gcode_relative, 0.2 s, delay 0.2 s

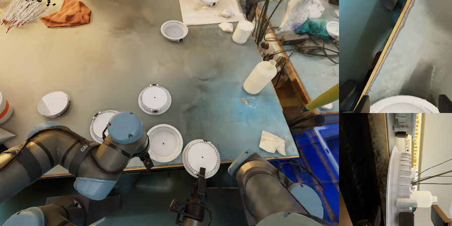R 130 -147 21, 94 -33 -10, 9 -3 99, 68. L 213 89 75, 0 0 -100, 89 46 0, 87. Camera 82 22 731, 41 -8 -91, -8 -100 5

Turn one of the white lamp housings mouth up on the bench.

T1 G91 G1 X0.0 Y0.0 Z0.0 A0.0 B0.0 C0.0 S64.2
T2 G91 G1 X-0.2 Y0.4 Z0.0 A0.0 B0.0 C0.0 S87.3
